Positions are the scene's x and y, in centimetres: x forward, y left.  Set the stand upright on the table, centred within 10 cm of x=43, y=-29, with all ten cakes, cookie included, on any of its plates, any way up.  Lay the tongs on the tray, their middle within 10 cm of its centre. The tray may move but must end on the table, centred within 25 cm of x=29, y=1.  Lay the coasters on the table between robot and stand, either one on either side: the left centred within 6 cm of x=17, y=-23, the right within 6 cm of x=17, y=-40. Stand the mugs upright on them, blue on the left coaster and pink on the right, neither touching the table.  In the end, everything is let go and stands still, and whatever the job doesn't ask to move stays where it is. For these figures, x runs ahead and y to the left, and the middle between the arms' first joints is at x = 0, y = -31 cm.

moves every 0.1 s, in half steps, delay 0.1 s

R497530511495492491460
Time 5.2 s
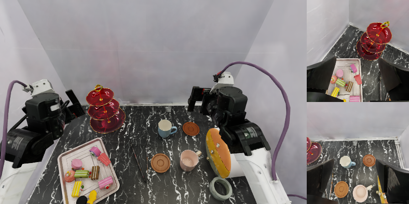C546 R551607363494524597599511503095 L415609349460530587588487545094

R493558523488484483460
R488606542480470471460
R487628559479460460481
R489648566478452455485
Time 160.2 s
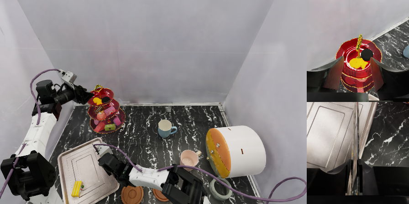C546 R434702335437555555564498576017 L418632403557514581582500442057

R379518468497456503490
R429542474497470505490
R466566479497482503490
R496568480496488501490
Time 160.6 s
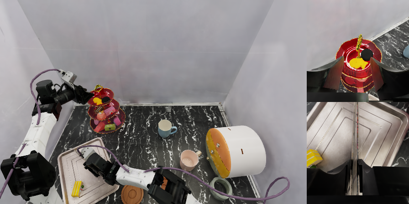C546 R420707333429554545553499585017 L418632403557514581582500442057

R499560484496492501490
R502532487495494497490
R503512489494496495490
R505512488493494492540
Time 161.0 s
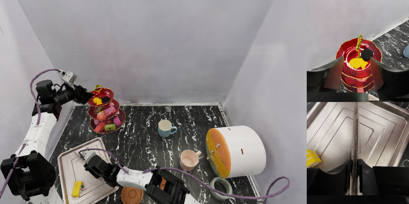C546 R418708334427550546553499585017 L418632403557514581582500442057

R505512488493494492540
R505514488491494492540
R505514488494494494531
R504512486494494494528
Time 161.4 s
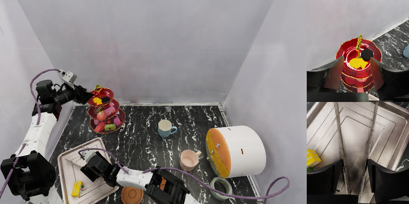C546 R419708333427551546553499585067 L418632403557514581582500442057

R502512487494494495518
R501508489495496497500
R500504494
R499502496
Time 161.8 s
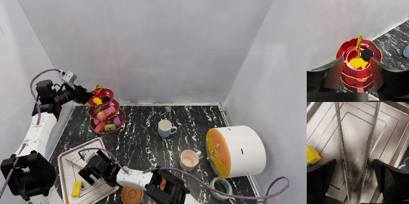C546 R419709332428554544552500586085 L418632403557514581582500442057

hold
hold
hold
hold
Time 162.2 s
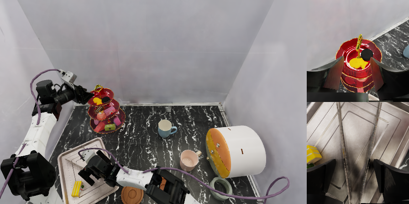C546 R419709332428554543551500586085 L418632403557514581582500442057

R511472495499502498500
R524444488497504497500
R556404472496506493500
R584366459496508493500
R618350442496508493500
R637354434496510495500
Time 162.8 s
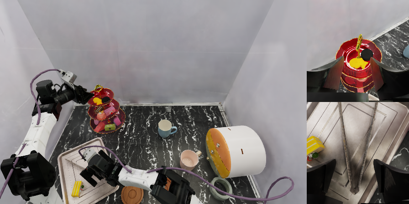C546 R428698327431559541551500586085 L418632403557514581582500442057

R659392453495512491500
R672430474493514483500
R677464518491516478460
R682480554490516476460
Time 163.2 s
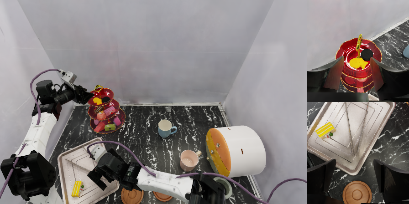C546 R449680319433561542553501585074 L418632403557514581582500442057

R680492588488516474462
R674500595488510474489
R659504595488502474493
R649508590486498475500
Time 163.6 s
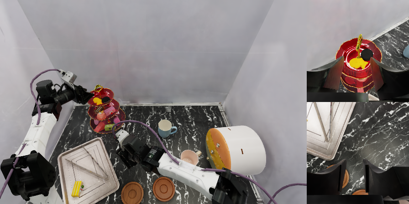C546 R475678338445569547564499577036 L418632403557514581582500442057

R640500593487494477500
R630490600489494478500
R626498601487494479500
R628516596484494476500
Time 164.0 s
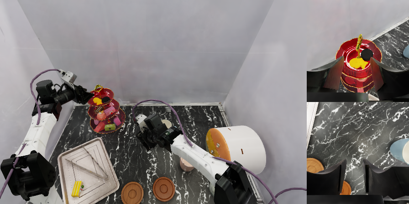C546 R496675358453575546567496574036 L418632403557514581582500442057

R622522583480492477500
R613518574481492479500
R587514550484492482500
R567512527485490486500
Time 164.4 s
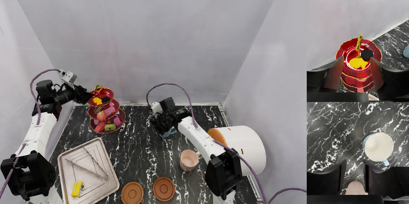C546 R514676376461581544569494572036 L418632403557514581582500442057

R539512498486490490500
R519510486490490495500
R511510482491494497500
R508508485493494498500
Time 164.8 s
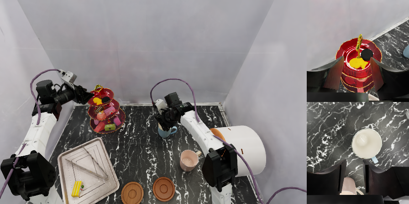C546 R518677377463584540566494574036 L418632403557514581582500442057

R507506487493496498500
R505506490496496499500
R506504492
R505504496
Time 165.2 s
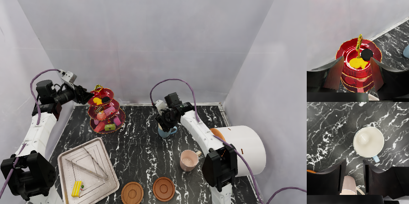C546 R518677376463585538565495576036 L418632403557514581582500442057

R505504496
R503504497
R501504497
R501504496
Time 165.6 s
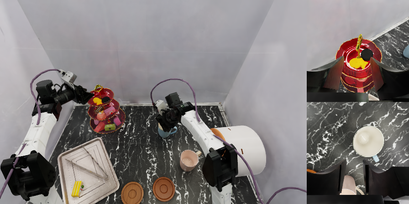C546 R518677376462585537565495576036 L418632403557514581582500442057

R501504496
R501502497
hold
R500496500
R500496500
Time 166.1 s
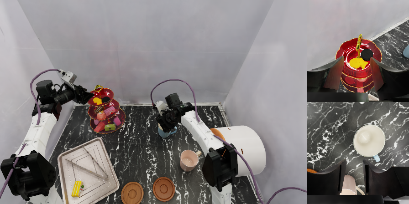C546 R519678375463585536565496576036 L418632403557514581582500442057

R498496501
R498496501
R498494501
R479506526507502502500
R457516549514504504500
R445540559514504506500
R442562562512504505500
R455582543504504501500
R472592525501504497500
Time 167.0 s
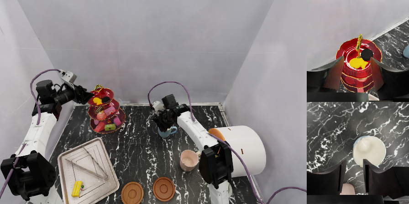C546 R512685381460583539564495576036 L418632403557514581582500442057

R486584515499506496500
R490570509499506496500
R494534514499504498500
R495506512
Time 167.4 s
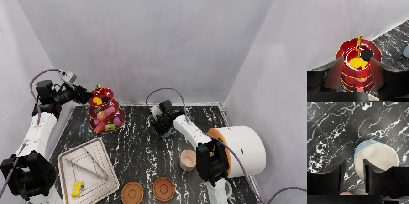C546 R512695381462585537565496576036 L418632403557514581582500442057

R497498511501502497464
R495496510501502497464
R494500508501502497476
R495502510501502497494
